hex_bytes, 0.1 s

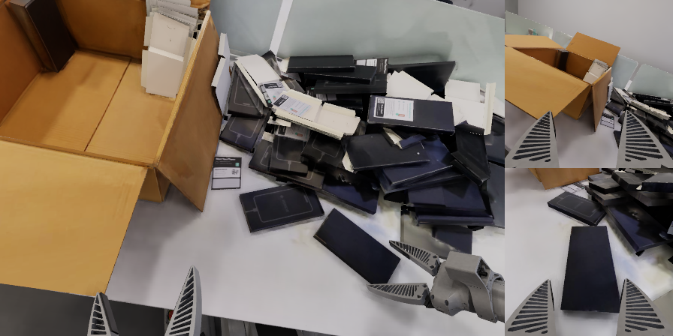R 433 654 120, -50 77 39, 62 1 78, 119. L -63 441 41, -13 34 93, 92 -32 24, 119. Camera 686, 16 87 47, 98 -18 0

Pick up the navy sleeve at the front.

80080683780080080001E80080080080080080001E
